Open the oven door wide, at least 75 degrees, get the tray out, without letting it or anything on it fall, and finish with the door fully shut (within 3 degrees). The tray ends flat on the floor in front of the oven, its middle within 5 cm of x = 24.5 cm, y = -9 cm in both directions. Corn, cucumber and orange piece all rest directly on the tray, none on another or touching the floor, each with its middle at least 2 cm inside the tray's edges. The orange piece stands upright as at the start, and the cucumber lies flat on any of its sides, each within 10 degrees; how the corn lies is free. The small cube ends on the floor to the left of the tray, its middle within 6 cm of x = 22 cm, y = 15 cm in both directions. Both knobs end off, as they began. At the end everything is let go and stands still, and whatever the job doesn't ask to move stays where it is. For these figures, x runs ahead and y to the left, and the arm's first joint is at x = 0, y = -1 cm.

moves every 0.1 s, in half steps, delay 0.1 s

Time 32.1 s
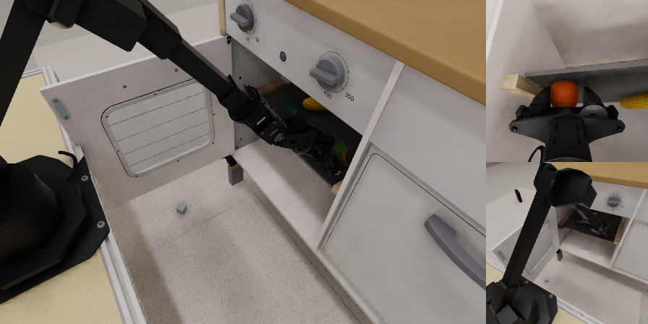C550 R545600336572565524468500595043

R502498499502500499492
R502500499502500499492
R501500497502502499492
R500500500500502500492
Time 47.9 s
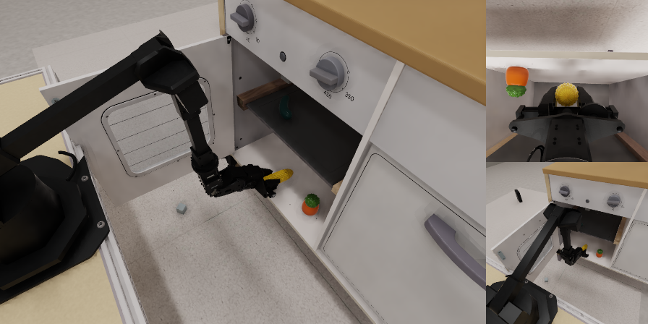C550 R522637351579544543451503587028

R526522506508500498500
R523522503
R518518503
R515516503
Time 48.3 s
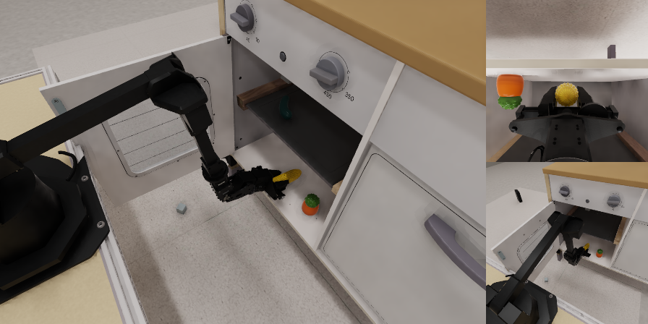C550 R527640353580540545451501587028

R514514504503500501500
R513512502
R512510500
R503506501
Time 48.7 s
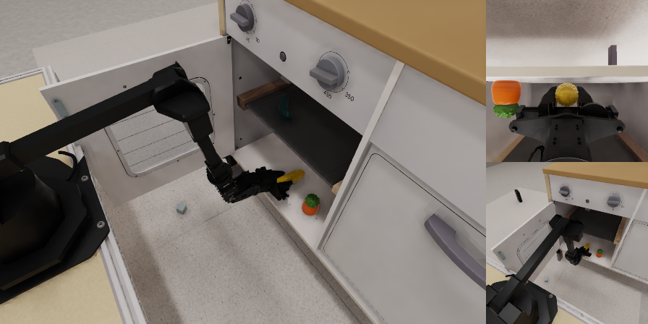C550 R529642354580539545451501587028

R499498503502500499500
R499498503501500497521
R499500503500500500521
R500500500500500500513
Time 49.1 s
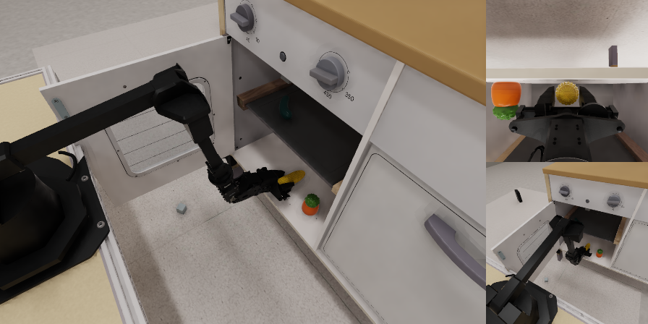C550 R529642354580539545451501587047

hold
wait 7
R488460486497500506505
R474422471494500513505
R467418462495502515500
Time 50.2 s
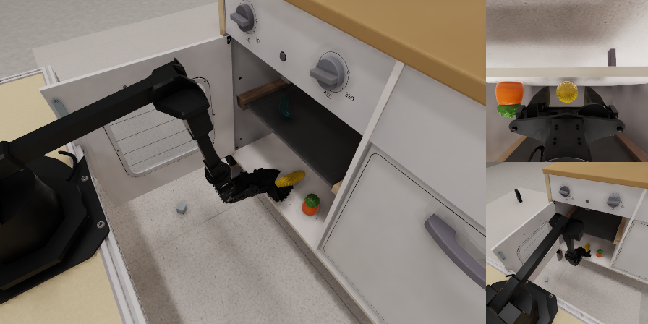C550 R526640352578544545450501587051

R471432457495504512500
R461456451495504515500
R472474467497502511500
R482442469500504504500
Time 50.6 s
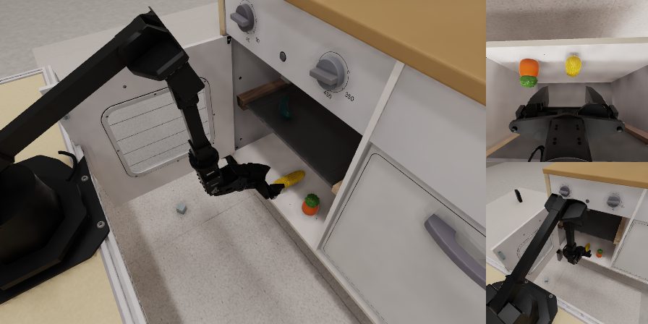C550 R519628344574553541452500587053

R474414459500504504500
R484386463503504498500
R500374472507504489500
R511374503511496480500
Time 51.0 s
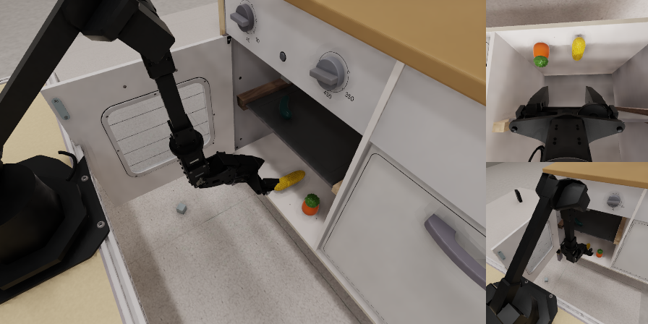C550 R515609338576551541453499588053

R515380526513488474500
R512424546511484480500
R510466554510482485500
R506488559507482489500
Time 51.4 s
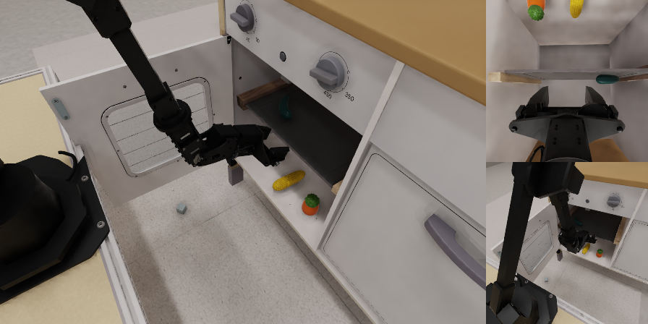C550 R518593343578538550446500584053

R504492564508480491500
R503502565507480492500
R504508560507482492500
R501508546504486495500
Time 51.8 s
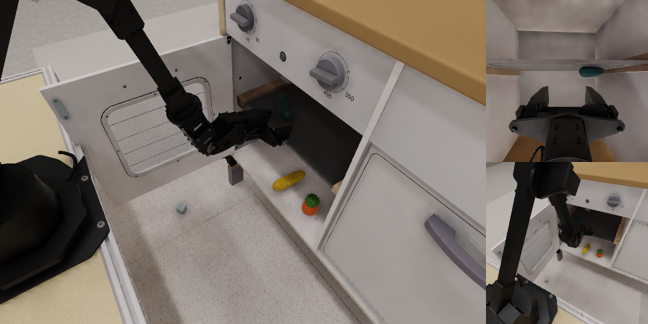C550 R520593354574530560437500577053

R497510536503488498500
R498506533505490497500
R499506531505492497500
R499504526503492498500
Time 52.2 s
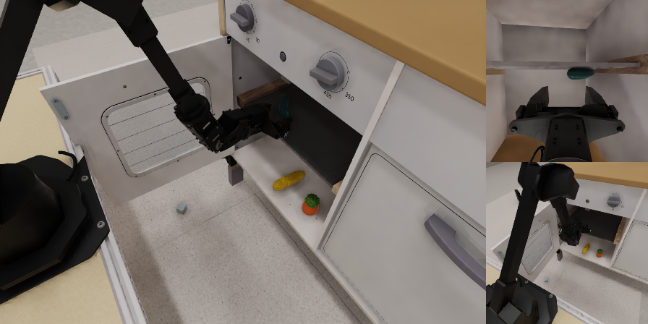C550 R520594360571527565432500574053

R498504524502492499500
R498504522502494499500
R499504507
R500506496498500501500
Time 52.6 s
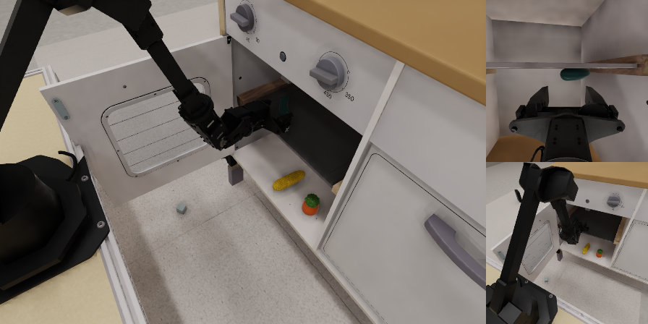C550 R520594363569526568430500571053

R502504492498504501500
R500504496
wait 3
R491502484496500505495
R482504473493502508495
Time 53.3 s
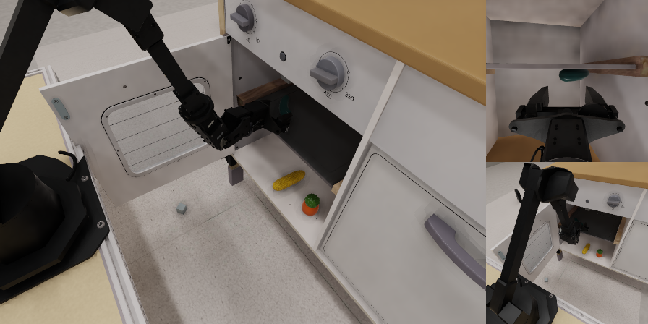C550 R520595363569527568430500571051

R481502474492500507492
R487494477493500504494
R491494480493500504500
R491496484
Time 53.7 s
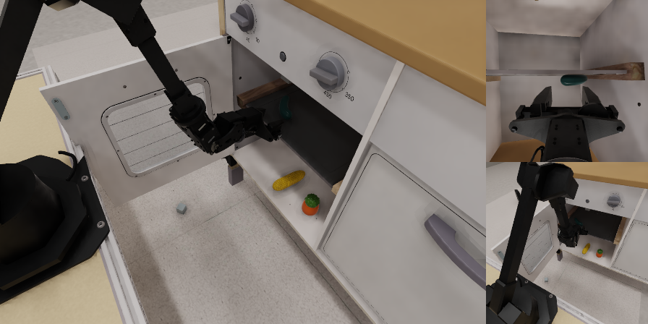C550 R516596358568534565431499572043

R492494486497500502500
R492496486
R498492497
R503492505501498497500
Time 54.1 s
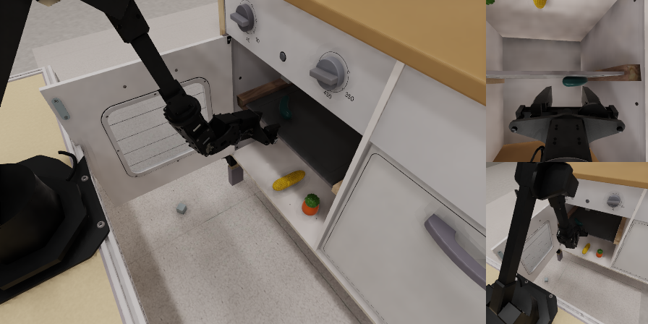C550 R515597356567536564431499573043

R502492508
R500492504
R499494503
R501496502
R499496503
R499494503
R499494503
R499496503
R499496503
R501494502
R501494502
R499496503
R499496503
R499494503
R501494502
R501496502
R501496502
R499494503
R499494503
R499496503
R501496502
R501494502
R501494502
R501494502
R499496503
R508492509509484500500
R517488513517472502500
R526486508517468502500
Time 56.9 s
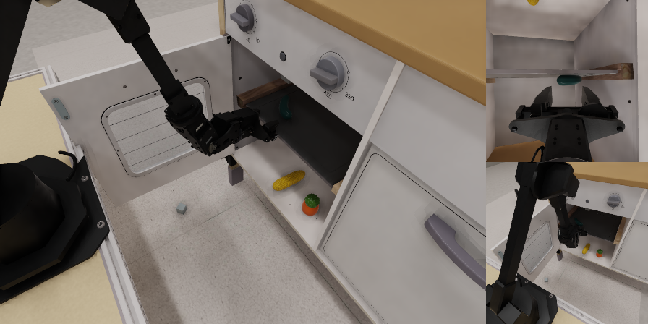C550 R515594359559532574423495564043

R524494502511468503500
R522496506506464503500
R521496509505462501500
R520498507499464498500
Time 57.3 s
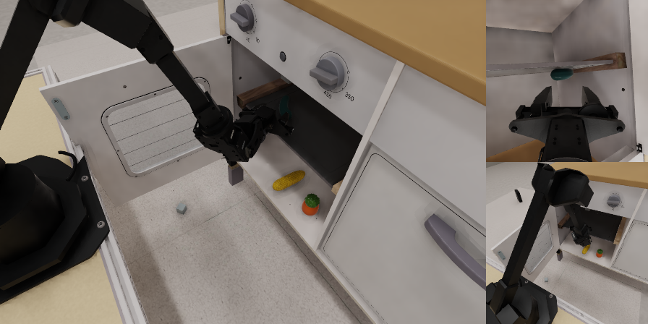C550 R519593362537529589409490541043

R518502508495464499500
R518502508492464498500
R518506508488464495500
R516510507483466494500
